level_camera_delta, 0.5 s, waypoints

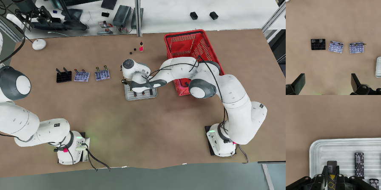R -111 1126 596, -4 99 14, 99 2 14, 19. L -570 635 706, 1 100 -1, 99 -1 15, 88. Camera 1166, -1 91 41, 100 1 0

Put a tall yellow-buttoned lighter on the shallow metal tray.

R493515509506503500481
